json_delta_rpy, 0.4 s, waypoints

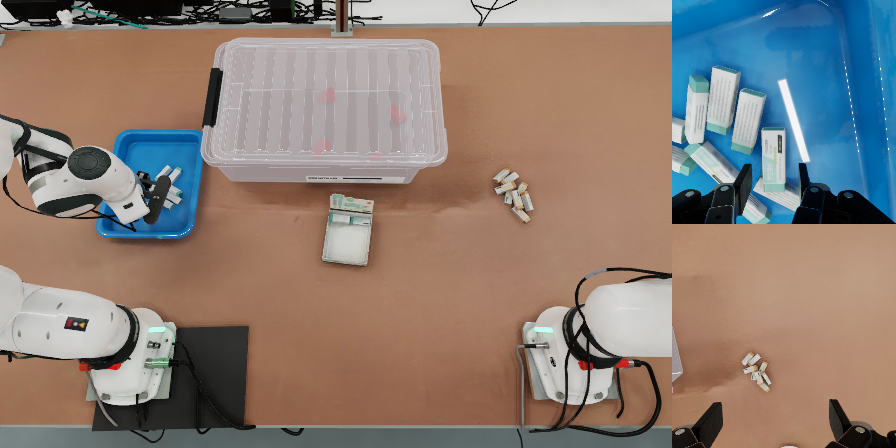R 518 -595 529, -4 0 -100, -13 -99 0, 89. L 349 559 29, 16 17 -97, -96 26 -11, 42. Camera -82 21 1040, 35 1 -94, 0 -100 -1

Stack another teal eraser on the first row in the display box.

{"right": {"position": {"x": -6.5, "y": 8.4, "z": -22.0}, "rotation": {"roll": 0.0, "pitch": -0.1, "yaw": 1.3}, "grip": 0.55}, "left": {"position": {"x": 0.0, "y": 0.6, "z": 0.0}, "rotation": {"roll": 0.0, "pitch": 0.0, "yaw": 0.1}, "grip": 0.02}}
